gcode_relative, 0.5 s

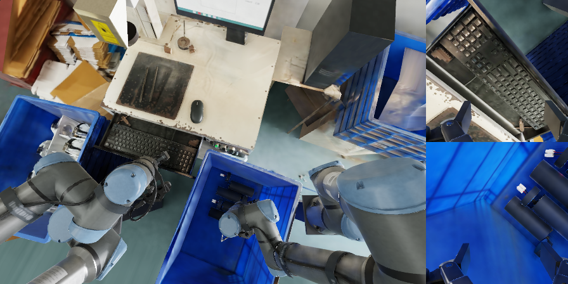R 39 -167 -93, 16 -37 -91, -28 87 -41, 76. L 198 223 174, 28 12 -95, -53 85 -5, 78. Camera 102 1 868, 24 0 -97, 0 -100 0

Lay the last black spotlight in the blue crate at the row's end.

T1 G91 G1 X72.6 Y-72.1 Z102.7 A7.6 B-4.6 C-30.8 S77.4
T2 G91 G1 X0.0 Y0.0 Z0.0 A0.0 B0.0 C0.0 S77.4
